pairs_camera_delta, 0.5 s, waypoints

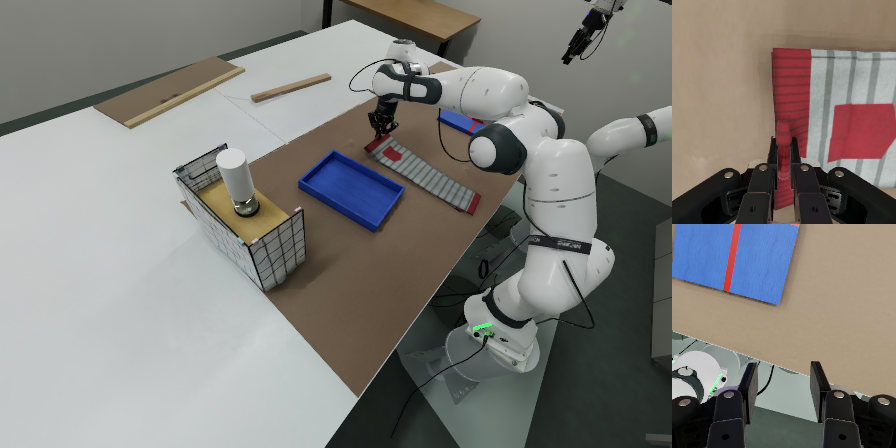R 948 -677 1097, -11 58 81, 37 -73 57, 40. L 176 -363 1105, -10 59 80, 78 54 -30, 12. Camera 717, 11 -58 -81

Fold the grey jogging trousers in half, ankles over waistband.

R: position x=+0 y=+0 z=+0 | L: position x=-5 y=-2 z=+4 rotation rx=+0.6 ry=-0.2 rz=+1.5 grip=-12
